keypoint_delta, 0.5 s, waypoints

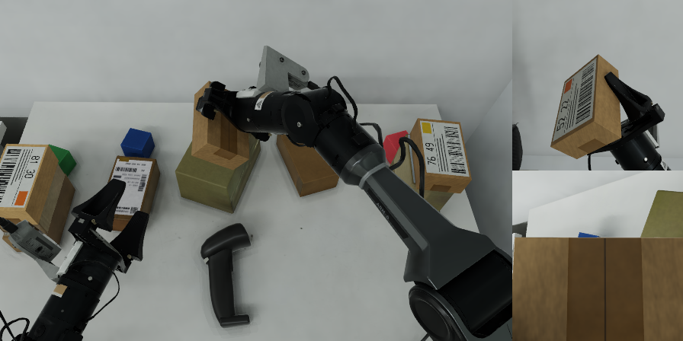R -41 526 460, -56 64 53, 78 62 8, 80. L -170 537 292, 35 -7 93, -14 -99 -2, 93. Camera 779, 2 83 55, 100 -3 0

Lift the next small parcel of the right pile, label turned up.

R459479470512480506427450497 L503481499475478495524475499
